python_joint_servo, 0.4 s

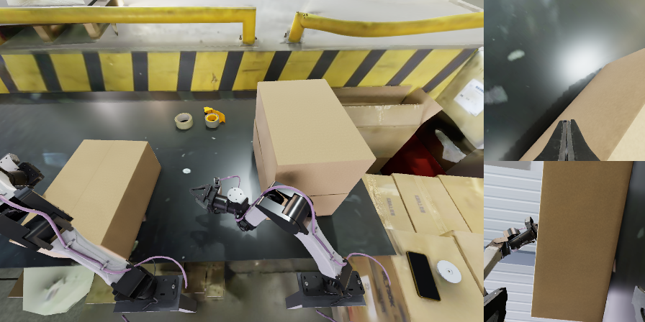R joints 52 135 61 75 -19 83, 301 172 131, 32 95 2, 13 -2 -99, 88. L joints 59 128 124 -54 26 4, 345 746 212, 62 18 -76, 62 -71 33, 0. Camera -98 -6 839, 63 -1 -78, -2 -100 0
right.servo_j([0.910, 2.353, 1.070, 1.303, -0.333, 1.452])
right.gripper.move(0.088)
left.servo_j([1.033, 2.236, 2.159, -0.939, 0.461, 0.076])
left.gripper.move(0.000)

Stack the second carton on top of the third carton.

right.servo_j([0.914, 2.359, 1.070, 1.308, -0.315, 1.443])
right.gripper.move(0.089)
left.servo_j([1.023, 2.329, 2.206, -1.037, 0.455, 0.142])
